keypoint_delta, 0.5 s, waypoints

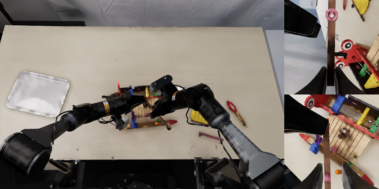R 72 733 224, -42 90 13, 74 26 62, 24. L 10 758 255, 91 26 33, -23 96 -15, 8. Camera 933, 2 94 34, 100 -2 0

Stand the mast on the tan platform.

R500500500503501503497499497 L503503501501491502497507500
